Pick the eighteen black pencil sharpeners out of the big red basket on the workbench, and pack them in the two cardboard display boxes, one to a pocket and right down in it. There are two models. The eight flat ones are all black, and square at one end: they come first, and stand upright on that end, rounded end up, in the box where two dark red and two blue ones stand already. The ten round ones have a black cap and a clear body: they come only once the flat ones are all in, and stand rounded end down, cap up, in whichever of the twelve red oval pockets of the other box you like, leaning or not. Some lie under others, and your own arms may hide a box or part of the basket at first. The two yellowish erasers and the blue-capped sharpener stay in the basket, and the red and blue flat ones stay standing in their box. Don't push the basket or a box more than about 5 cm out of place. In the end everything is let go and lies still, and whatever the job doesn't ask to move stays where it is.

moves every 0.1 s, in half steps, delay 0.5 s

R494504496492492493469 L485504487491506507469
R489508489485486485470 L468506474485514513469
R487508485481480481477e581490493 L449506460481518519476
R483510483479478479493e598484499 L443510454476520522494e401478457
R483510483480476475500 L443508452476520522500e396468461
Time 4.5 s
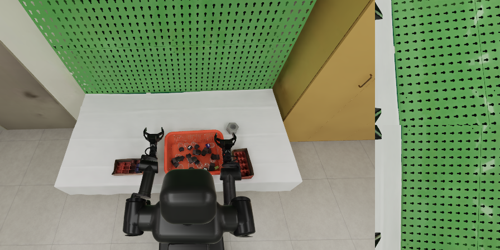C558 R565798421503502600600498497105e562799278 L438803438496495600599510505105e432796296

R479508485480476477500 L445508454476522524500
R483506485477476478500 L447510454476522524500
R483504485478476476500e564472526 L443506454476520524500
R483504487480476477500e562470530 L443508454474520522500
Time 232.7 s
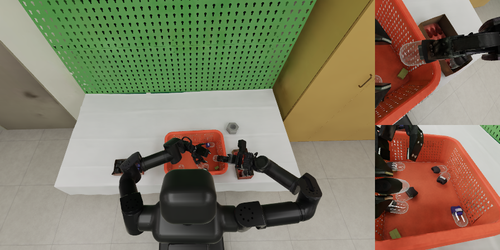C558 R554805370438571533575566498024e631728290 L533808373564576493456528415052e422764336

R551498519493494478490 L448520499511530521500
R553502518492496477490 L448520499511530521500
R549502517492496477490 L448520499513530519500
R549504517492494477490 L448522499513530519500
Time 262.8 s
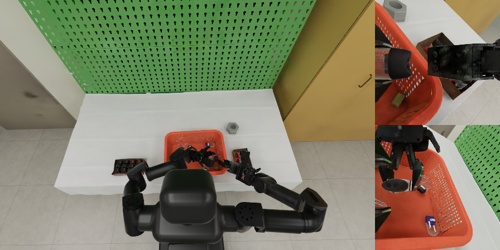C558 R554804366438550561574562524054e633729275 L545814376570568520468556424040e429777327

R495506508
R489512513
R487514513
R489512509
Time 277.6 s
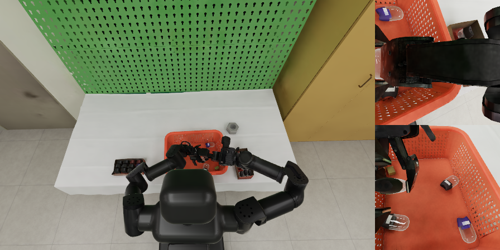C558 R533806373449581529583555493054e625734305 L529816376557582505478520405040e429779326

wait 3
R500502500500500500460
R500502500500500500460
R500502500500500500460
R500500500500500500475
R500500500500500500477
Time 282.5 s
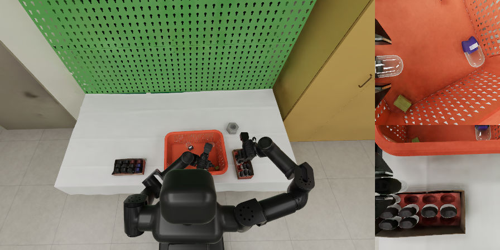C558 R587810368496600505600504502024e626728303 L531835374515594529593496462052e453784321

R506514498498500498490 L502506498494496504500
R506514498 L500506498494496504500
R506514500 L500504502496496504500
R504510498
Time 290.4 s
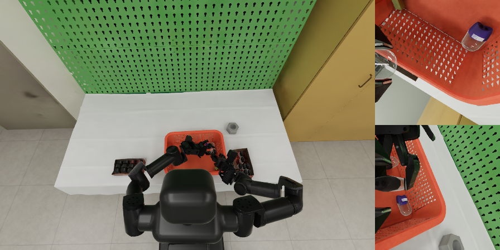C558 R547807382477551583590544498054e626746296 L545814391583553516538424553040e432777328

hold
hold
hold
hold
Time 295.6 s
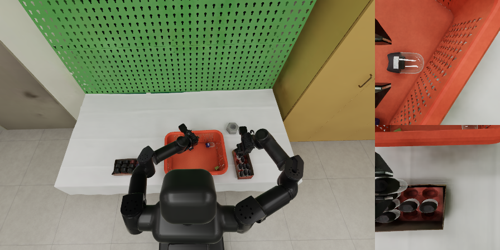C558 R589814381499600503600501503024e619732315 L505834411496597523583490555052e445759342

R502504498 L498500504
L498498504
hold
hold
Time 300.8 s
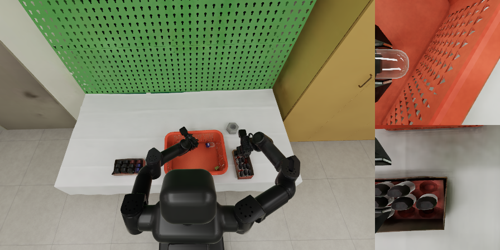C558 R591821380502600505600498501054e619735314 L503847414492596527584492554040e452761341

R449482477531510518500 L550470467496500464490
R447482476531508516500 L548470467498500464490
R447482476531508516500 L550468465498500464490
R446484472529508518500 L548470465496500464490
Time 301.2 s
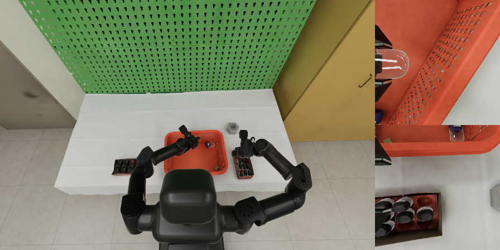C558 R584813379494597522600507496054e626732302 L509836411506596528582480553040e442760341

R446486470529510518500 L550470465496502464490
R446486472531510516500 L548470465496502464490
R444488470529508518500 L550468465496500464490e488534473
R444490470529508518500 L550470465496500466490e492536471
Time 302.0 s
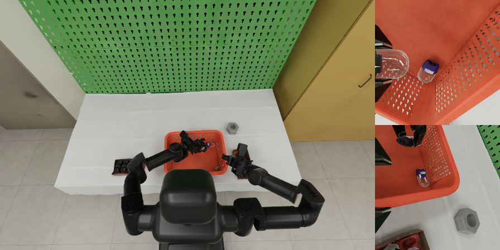C558 R563804375480572566593535491054e632730283 L530822399553581524563443553040e430768335

R483514517 L519488487499502486490
R489514521504500502500 L517490489499500488490
R491510519e491526509 L515492489499500490490
R491508515e491524507 L513492489499500492490
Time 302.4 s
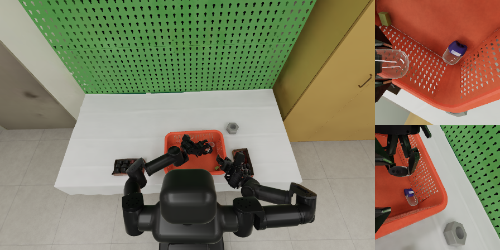C558 R554801371478555581588546493054e631736284 L539816393570568523548431554040e429774330

R493508512502502500500 L511492493498500494490
R493508512 L511492493498500494490
R493506514504500502500 L511492493499500492490
R493504514 L511494493499500492490
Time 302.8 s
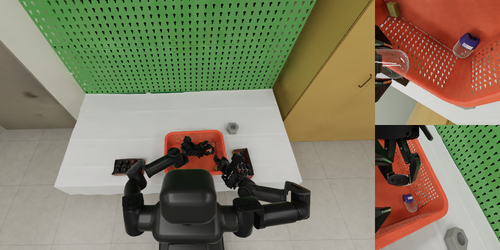C558 R550803374477552582587549494054e629741288 L543814390576561523542428554040e429775329

R495504510 L508496495
R498500506 L504498496
hold
hold
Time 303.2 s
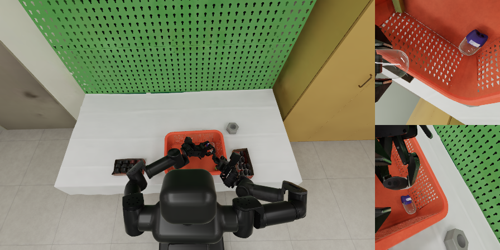C558 R549805376477551583587549494054e628745290 L545813389578558522539426555040e429776328

hold
hold
hold
hold
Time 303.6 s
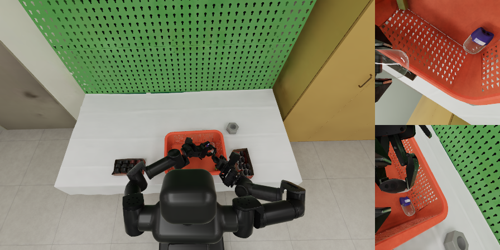C558 R548805378477550583586550494054e627747291 L546812388580556522537426555040e430777327

R497506510500500500491
R495510516500500500491
R493510518500500500494
R493508514
R493508512
R495508512
R495508512
R495508512
R498504506
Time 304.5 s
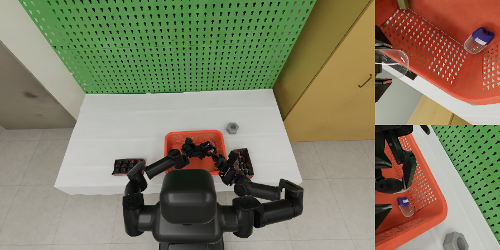C558 R547807380477550584586550494046e626748293 L546812388580556522537425555040e430777327

hold
hold
hold
R500500502500500500460
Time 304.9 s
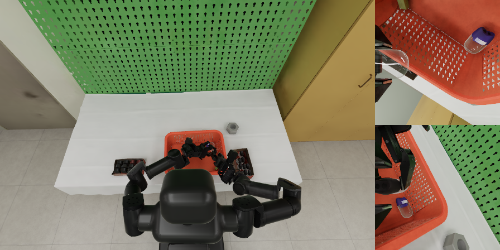C558 R546809383477550584586550494046e625750294 L546812388580556522537425555040e430777327

R500500502500500500460
R500500500500500500465
R498500500500500500477
R498500500500500500477
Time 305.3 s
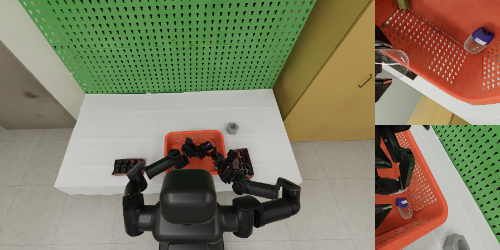C558 R546809383477550584586550494046e625750295 L546812388580556522537425555040e430777327

R498500500500500500477
hold
hold
L500500500500500500514
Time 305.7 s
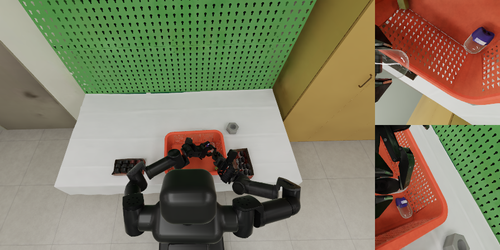C558 R546809383477550584587550494024e625750295 L546812388580556522537425556040e430777327

L500500500500500500514
L500500500500500500512
hold
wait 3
L498498500
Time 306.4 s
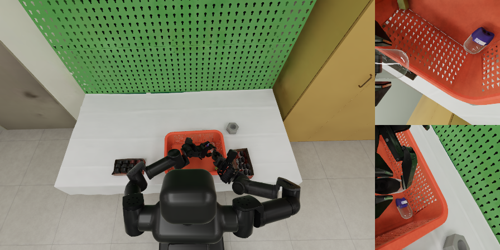C558 R546809383477550584587550494024e625750295 L546812388580556522537426556050e429777327

L496496498
R513492487496498498490 L492494497
R524482472490496495490 L488494497
R541482487481494491490 L486494499
R550486507473490486490 L484494497
R557482524473490484490 L484494497
R558482528473490484490 L484492497
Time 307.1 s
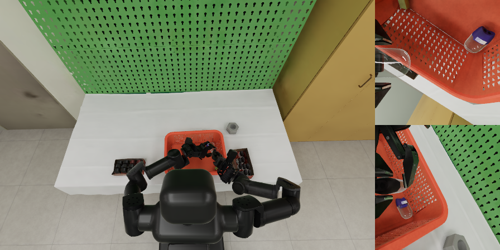C558 R546809383477550583587550494024e625749295 L546811388580556522537425555052e429777327

R560484530471490482490 L482492497
R560484532471490482490 L482492497
R558486534473490484490 L482494497
R556490532473488484490 L482494497
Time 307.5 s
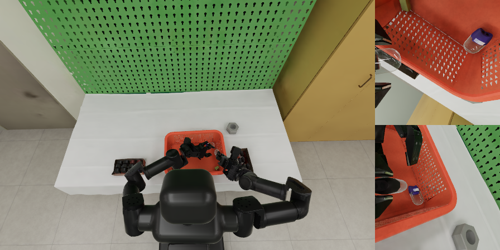C558 R554808380476566571591542492024e629740291 L543810387580556522537425555052e427777327

R556494530471490484490 L478494497
R554496530469490484490 L476492496
R554500530471490484490 L474492498
R554500530471490484490 L474492498e483506485
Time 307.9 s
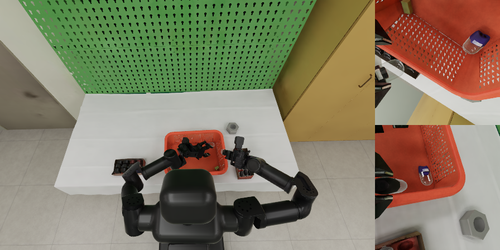C558 R565808383480583552596528492024e629734294 L540808387580556522537425555052e424776326

R553506524469490484490 L472494496e483508483
R547504523471490486490e442502582 L476496496
R531502518481494491490e456502555 L484500499
R515512513490498497490 L488500499
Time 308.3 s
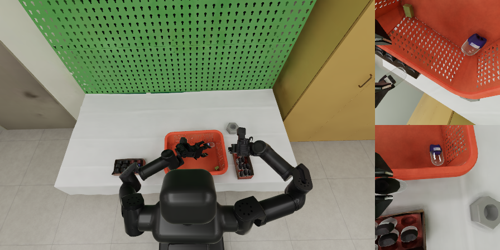C558 R577808387487595530599515495023e625733305 L536806386580556522537425555052e420776325

R512522507494498498490 L490498497
R510526503494498496490 L490500497
R506524500 L492500497
R506520500496500498490 L494500500
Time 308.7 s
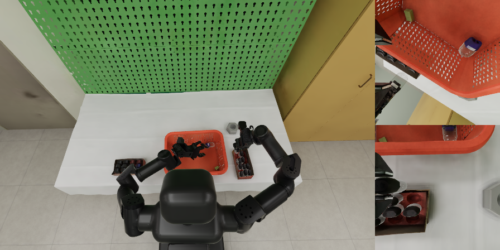C558 R587810390496600508600503501023e616733319 L532805386580556522537425555052e417777322

R506518498494500498490 L494500500
R504516500 L494500500e501508492
R504516500496498500490e489490511 L494500500e503508492
R506514500e489488511 L496500498
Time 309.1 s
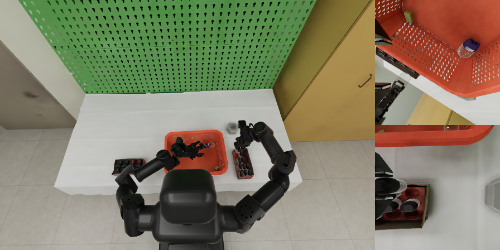C558 R589813392498600504600501502023e612734324 L530804385580556522537425555052e416776322

R508506503
hold
hold
hold
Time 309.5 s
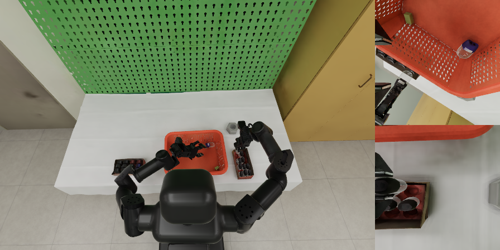C558 R590817392499600502600501503023e609735326 L529804385580556522537425555052e415777321

R500502506502502496490
R499504512506504494490
R496510506506502496490
R498514498
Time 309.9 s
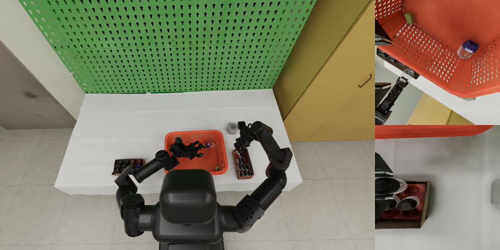C558 R591818392499600501600501504023e609734327 L529804385580556522537425556052e415777320

R500516498
R498514500
R498514500
R500516500
R500516500
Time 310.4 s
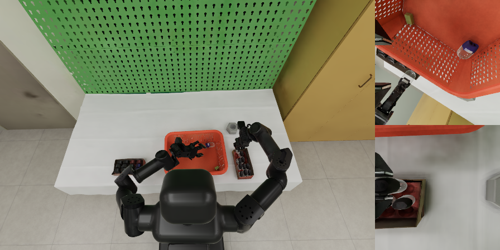C558 R591819394502600504600497502023e609734327 L529804385580556522537425556052e415777320

R500516500
R500516500
R500516500e496496506
R502516500e496496506
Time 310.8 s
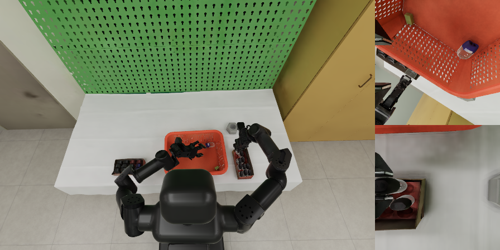C558 R591822394503600504600497502023e609735327 L529804385580556522537425556052e415777320

R504512500
R504512500
R504516498
R504518498
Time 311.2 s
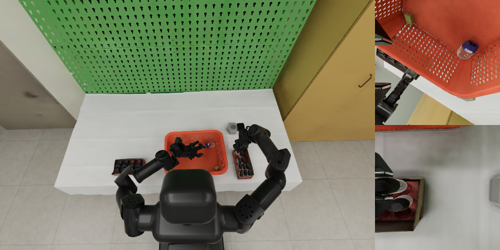C558 R591825394502600504600498502023e608736327 L529804385580556522537425556052e415777320

R504516498
R504516498
R504516498
R502518498
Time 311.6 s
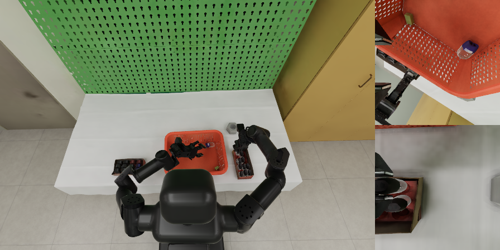C558 R591827394502600505600498502023e608736327 L529804385580556522537425556052e415777320

R500518498
R500518498
R500516498
R500510498
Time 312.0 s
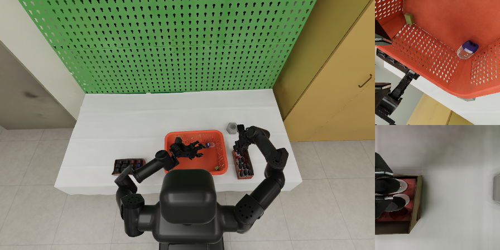C558 R592830394502600505600498502023e607737328 L529804385580556522537425556052e415777320

R500506498
hold
hold
R500502498498500500532
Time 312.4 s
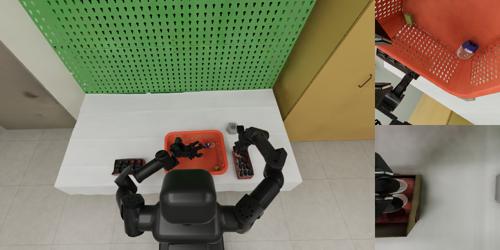C558 R592833394502600505600498502023e606738328 L529804385580556522537425556052e415777320

R500502498498500500532
R500502500500500500527
R500500500500500500510
hold
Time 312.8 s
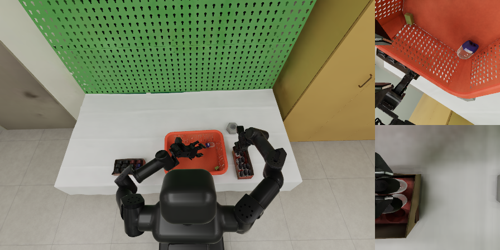C558 R592834394502600505600498502023e606739328 L529804385580556522537425556052e415777320

hold
hold
hold
R500464500
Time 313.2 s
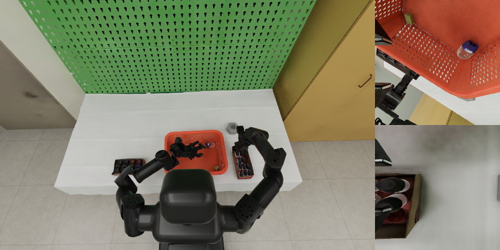C558 R592834394502600504600497502053e606739328 L529804385580556522537425556052e415777320

R500430500
R500404506
R500398506
R500436506
R499474508
hold
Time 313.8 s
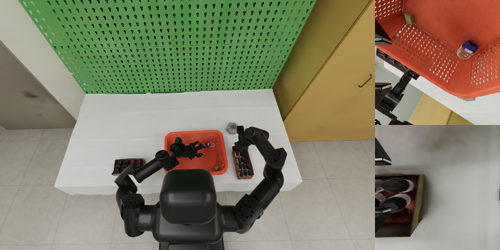C558 R592830393503600503600497502054e607737328 L529804385580556522537425556052e415777320

hold
hold
hold
hold
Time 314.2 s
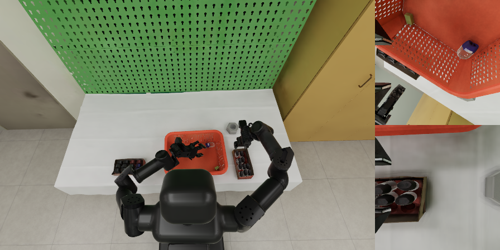C558 R592816394502600504600498501054e610731327 L529804385580556522537425556052e415777320

hold
hold
hold
hold
